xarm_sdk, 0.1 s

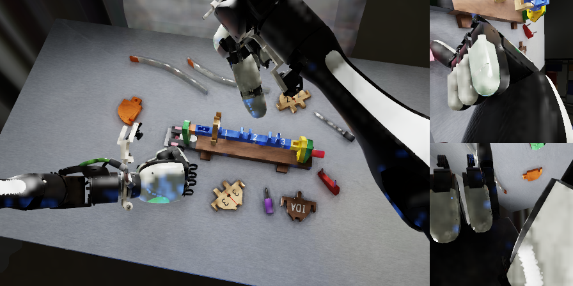R 483 -5 231, -53 2 -85, -83 -19 52, 89, tips 35 133 69, 38 18 82, 24 77 -1, 40 74 -13, 55 71 -26. L 407 156 15, 48 -1 -88, 1 -100 2, 14, tips 21 -91 81, 23 -53 85, 15 -74 14, 32 -73 3, 49 -72 -7. Camera 152 16 750, 40 6 -92, 14 -99 0
right.set_servo_cartesian([482.5, -5.3, 230.6, 148.4, 6.8, -81.4])
right.set_gripper_position(792)
right.move_thumb(35.1, 133.2, 68.9)
right.move_index(38.0, 18.0, 82.2)
right.move_middle(23.9, 77.0, -0.6)
right.move_ring(39.7, 74.1, -13.3)
right.move_little(54.9, 71.3, -26.0)
left.set_servo_cartesian([406.9, 155.6, 15.1, 178.7, -28.7, 1.3])
left.set_gripper_position(127)
left.move_thumb(21.0, -90.7, 80.9)
left.move_index(22.6, -53.3, 85.4)
left.move_middle(15.5, -73.6, 13.5)
left.move_ring(32.0, -73.4, 2.7)
left.move_little(49.1, -72.4, -6.8)

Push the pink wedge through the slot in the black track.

right.set_servo_cartesian([482.4, -5.3, 230.6, 148.4, 6.7, -81.3])
right.set_gripper_position(830)
right.move_thumb(35.2, 132.5, 69.1)
right.move_ring(39.6, 74.1, -13.4)
left.set_servo_cartesian([410.0, 155.4, 16.1, 179.0, -28.7, 1.2])
left.set_gripper_position(0)
left.move_thumb(21.0, -90.8, 80.9)
left.move_ring(32.0, -73.4, 2.8)
